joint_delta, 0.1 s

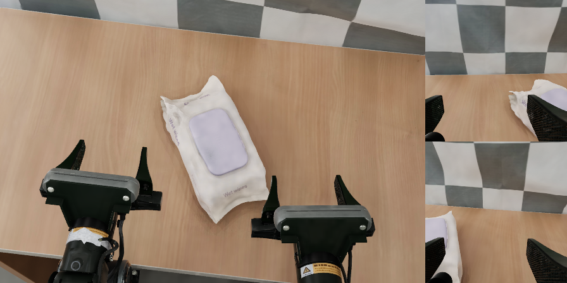R joints 1 1 0 19 23 -19, 172 -125 136, 95 14 -27, 15 -99 -1, 86. L joints 0 1 0 -3 18 6, 178 161 148, 97 3 -23, 2 -100 -2, 86. Camera -123 -28 956, 39 5 -92, 14 -99 0

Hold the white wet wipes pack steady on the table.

R527556476503507500457 L482589449503541549458
